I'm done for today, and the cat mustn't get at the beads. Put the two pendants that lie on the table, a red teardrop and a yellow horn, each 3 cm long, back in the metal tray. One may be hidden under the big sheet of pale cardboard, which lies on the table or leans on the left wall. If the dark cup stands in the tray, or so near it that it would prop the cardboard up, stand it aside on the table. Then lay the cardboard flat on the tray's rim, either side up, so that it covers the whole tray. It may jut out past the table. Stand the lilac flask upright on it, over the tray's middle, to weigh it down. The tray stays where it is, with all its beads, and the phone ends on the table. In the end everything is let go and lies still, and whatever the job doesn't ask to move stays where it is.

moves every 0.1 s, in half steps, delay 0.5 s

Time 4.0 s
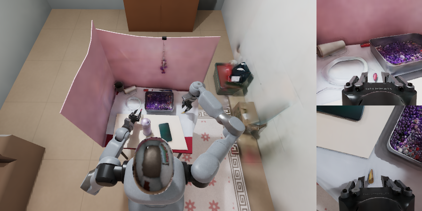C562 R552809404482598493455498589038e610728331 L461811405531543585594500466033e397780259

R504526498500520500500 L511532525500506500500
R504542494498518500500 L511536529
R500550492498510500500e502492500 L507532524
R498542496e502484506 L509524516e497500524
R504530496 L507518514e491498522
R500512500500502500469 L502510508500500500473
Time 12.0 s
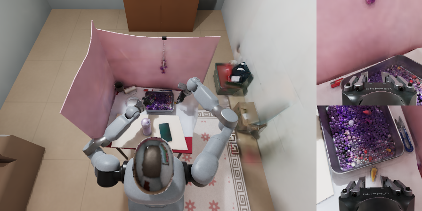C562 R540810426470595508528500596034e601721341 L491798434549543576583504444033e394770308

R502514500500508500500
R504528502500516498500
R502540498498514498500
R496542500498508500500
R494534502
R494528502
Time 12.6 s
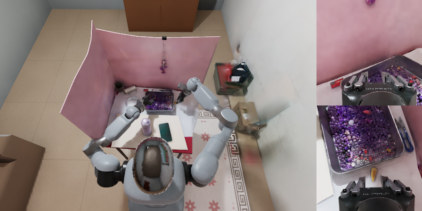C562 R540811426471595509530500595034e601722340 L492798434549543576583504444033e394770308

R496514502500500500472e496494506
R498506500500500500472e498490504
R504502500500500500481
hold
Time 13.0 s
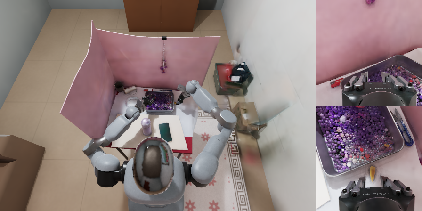C562 R540818426473596511537500593034e600725340 L491798434549543576583503445033e394770308

hold
hold
R504488500
R504474500
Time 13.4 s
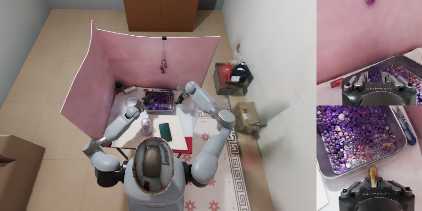C562 R539820426472595511537501593011e599725341 L491798434549543576583503445033e394770308

R508460500
R506456500
R508458500
R506460500e508462500
R504476500e504470502
R506490502
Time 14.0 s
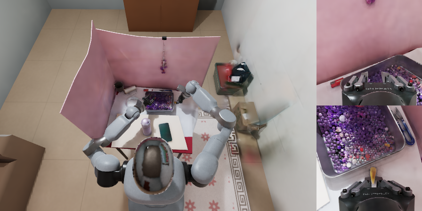C562 R540815426472595510537501593011e601722340 L491798434549543576583503445033e394770308

hold
hold
hold
R490478500502492502490 L481504477506494492511
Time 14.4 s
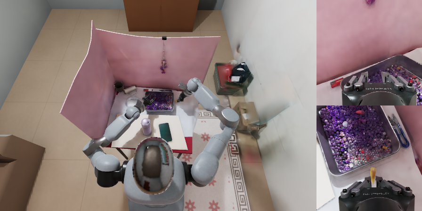C562 R541809427472595511537501593011e602718340 L491798434549543576583503445033e394770308

R480454499502486504490 L462508454511488487511
R484458503502490502491 L470516454506492490508
R464478506504490502491 L474502459508494490515
R436494501504484504491 L462494454511492487513
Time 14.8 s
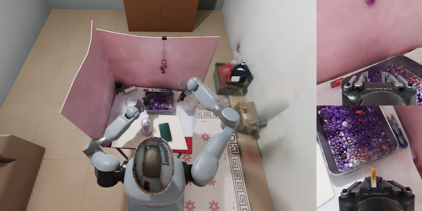C562 R541809426472595511537501593011e602716341 L491798434549543576583503445033e393770306

R420496500504480504491e463490526 L455510440509490486509
R452498500502488502491e475486519 L476504463504494492500
R460504504502492502491 L478500461504496494512
R450510506502490504491 L464494454506496492512
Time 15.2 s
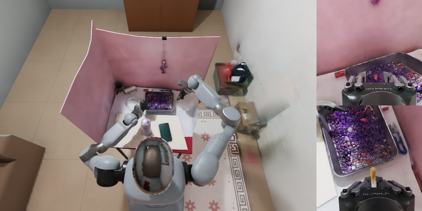C562 R538802427469595510530500595011e601714342 L485799427547533582587500450047e388771296

R428514502502484504491 L457508438504496490509
R452510500502490502491 L474500463502496494500
R480522501 L474498463500498496510
R492538502500498502491 L464490454502500496509
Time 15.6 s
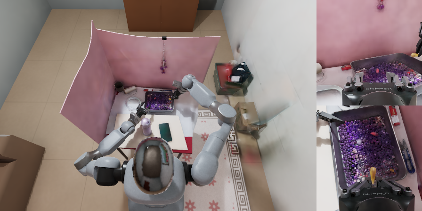C562 R525802427465593509520498598011e595713346 L477800416544525586589496455062e382769283

R488548499 L455500442502500496507
R490534500 L476498461
R494526500e488500505 L476496461498502500509
R498524502e490498505 L464490452498504500508
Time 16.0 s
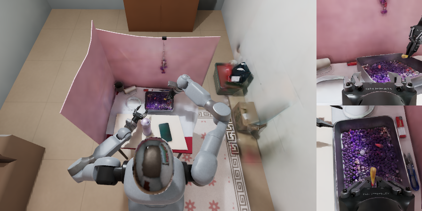C562 R516806427463593507514498599011e590716348 L470801407543521588590492457072e376764274

R502526500 L457492444498506500506e458432464
R500518500 L474494461e475456475
R498510498500500500525 L476490459498502500508
R498502500500498500525 L473486447498504500507
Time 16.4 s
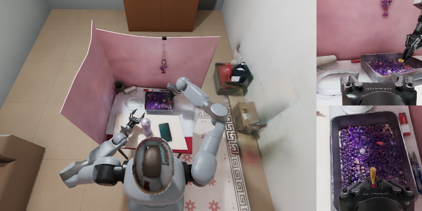C562 R515812427462592507513498599011e589718348 L464801399544521587590491457079e370756268

R498500500500498500521 L469488436498506502505
R498502500500500500506 L482490457
L492488454500502502506
L493480442502502500506
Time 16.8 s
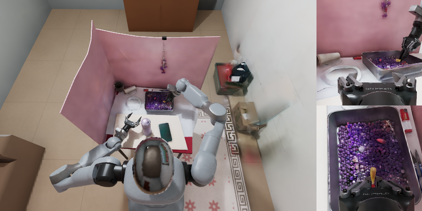C562 R515815427462592507513498599021e588718349 L456799388546522586589490455088e362742264

L496480428500504502505
Re496488504 L498486456
Re496488504 L514482457502504500500e496472502
R504498502 L521474447506502500500e498478498
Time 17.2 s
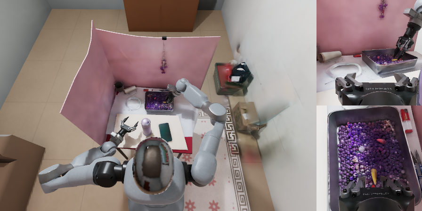C562 R515815427462592507513498599034e588718349 L451797377548523585588491453094e357727265

L527474433504502500500
L520482459
R502482500 L528484461504500500500
R504464500 L536478454506500502500
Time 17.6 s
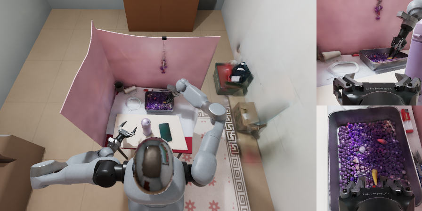C562 R515816427462592506513498599034e588718349 L451794369549522584587493451097e354717268

R506456500 L545476446504500498500
R506466500 L534478462e508524456
R504470498 L531488476502498500505
R502472498 L533488490504500500505
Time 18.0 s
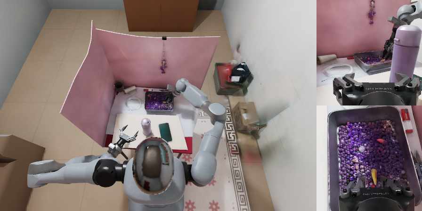C562 R515815427462592507512498599034e588716349 L455790359549520585587496451097e354714267

R502472500 L532488494504500498500
R502478500e502474500 L526490495
R504482498e500474500 L522492495
R508488500 L518492495502500500500
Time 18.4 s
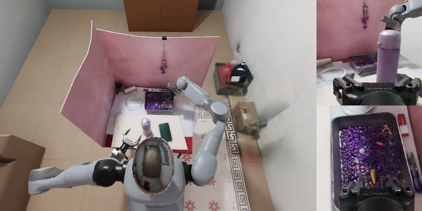C562 R516807427463592507512498599034e590712349 L463786350549517585587498451099e356720258

R502488498 L516494497
R502488498 L514494497
R504488498 L514492497502500500500
R504490498 L514494497
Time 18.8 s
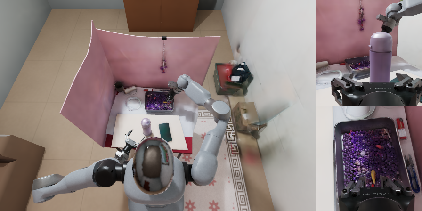C562 R516803427462592507513498599034e590709348 L468785349549516586587498451101e358725252

R502494500 L508498498
Re498488502 L504498500
hold
hold
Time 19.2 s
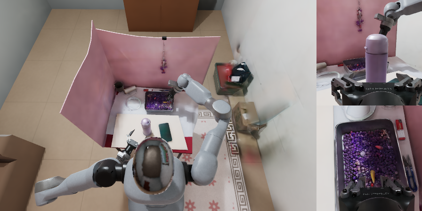C562 R517800427462592507512498599034e591707348 L471784348549515586587499451101e360729249

hold
hold
R501500482502488498508 L508500508
R504500466506474494508 L511502519
